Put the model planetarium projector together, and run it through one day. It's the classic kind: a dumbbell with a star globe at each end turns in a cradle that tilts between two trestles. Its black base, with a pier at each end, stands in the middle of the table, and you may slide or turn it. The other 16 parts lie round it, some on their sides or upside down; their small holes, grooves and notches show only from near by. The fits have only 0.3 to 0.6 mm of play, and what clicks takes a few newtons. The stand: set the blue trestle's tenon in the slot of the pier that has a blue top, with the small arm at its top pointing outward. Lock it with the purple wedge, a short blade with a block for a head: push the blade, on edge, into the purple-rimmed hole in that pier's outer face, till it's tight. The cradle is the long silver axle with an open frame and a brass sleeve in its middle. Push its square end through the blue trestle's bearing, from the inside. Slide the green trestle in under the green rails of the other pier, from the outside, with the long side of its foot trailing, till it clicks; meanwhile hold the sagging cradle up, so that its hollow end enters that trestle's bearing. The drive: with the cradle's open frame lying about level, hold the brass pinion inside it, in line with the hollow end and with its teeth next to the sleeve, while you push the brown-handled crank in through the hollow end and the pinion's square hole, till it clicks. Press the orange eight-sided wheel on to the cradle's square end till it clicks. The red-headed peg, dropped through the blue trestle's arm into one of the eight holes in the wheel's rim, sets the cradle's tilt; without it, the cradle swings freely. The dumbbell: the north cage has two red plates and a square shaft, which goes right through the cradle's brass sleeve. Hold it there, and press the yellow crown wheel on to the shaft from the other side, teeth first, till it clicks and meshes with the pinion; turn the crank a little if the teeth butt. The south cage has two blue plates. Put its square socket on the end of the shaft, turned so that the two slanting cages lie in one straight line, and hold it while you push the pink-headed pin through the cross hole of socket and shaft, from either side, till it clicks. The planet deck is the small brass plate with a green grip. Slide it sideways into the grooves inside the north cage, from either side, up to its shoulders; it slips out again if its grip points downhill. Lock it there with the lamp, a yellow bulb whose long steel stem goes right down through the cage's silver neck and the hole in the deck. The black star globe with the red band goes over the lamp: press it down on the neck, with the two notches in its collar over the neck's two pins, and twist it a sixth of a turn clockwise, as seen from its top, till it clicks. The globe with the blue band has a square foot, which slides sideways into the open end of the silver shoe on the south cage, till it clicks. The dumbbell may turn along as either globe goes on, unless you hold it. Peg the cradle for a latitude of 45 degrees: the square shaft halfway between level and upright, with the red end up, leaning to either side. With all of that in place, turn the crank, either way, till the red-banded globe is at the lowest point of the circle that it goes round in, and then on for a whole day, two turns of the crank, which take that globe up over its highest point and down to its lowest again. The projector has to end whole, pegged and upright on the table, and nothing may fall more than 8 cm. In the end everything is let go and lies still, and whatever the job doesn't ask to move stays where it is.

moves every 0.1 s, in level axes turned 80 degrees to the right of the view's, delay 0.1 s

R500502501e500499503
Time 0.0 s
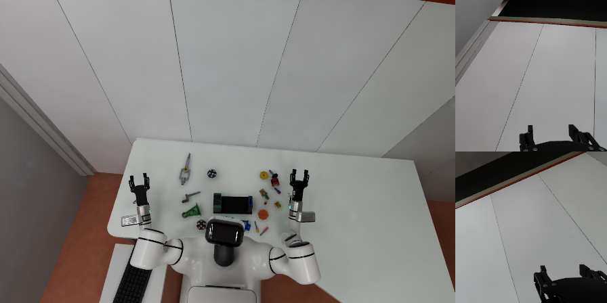C535 R497643622419446524503537593062e580639590 L466654433409459498511470595062e556640449

R501507502500501497500e501497510
R502509502501501496500e502494519
R502503501e502491529
R502492499500500500500e502487536
R501481496500498503500e503486537
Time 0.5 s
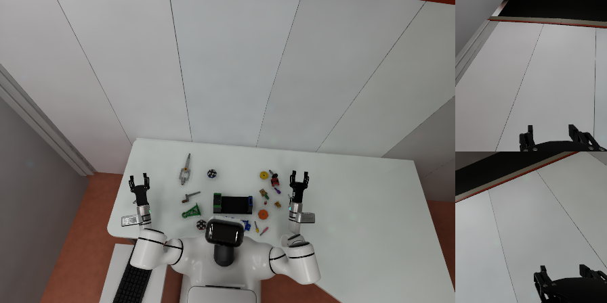C535 R498646622417450526506538592062e581638594 L466654433409459498511470595062e556640449

R501478498500497505500e502491520
R501492500e501497506
R500498500
hold
hold
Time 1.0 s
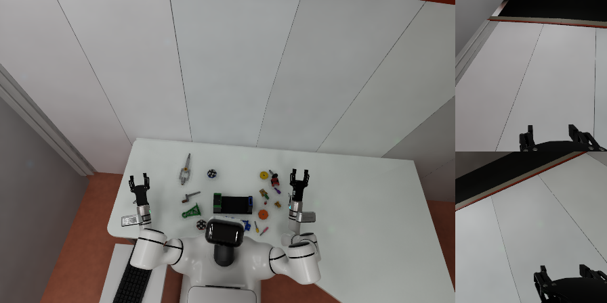C535 R498640621419446524502538592062e582633605 L466654433409459498511470595062e560640449

hold
R502497499500501492500 L502498502497501496500
R502497499500501492500 L502496504498499492500
R504491502499501489500e508470542 L506496507498496486500e595494488
R504494498499502483500 L508495508498496479500e605485485
R505495498498501481500 L513495516502496475500e604477493
R504498500499501481500 L516503531505498472500e587473500
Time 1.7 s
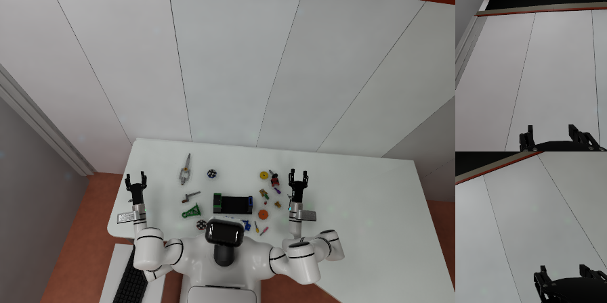C535 R499639619409470528515537592062e585620621 L466650434403475499504481598062e582639450

R503501499499501482500 L516506526502498473500e563473501
R501506501499501482500 L512511512497498478500
R499510501498500481500 L506514507495499481500
R496513503499500481500 L501516511495501481500
R493515504499500481500 L499518513495501481500
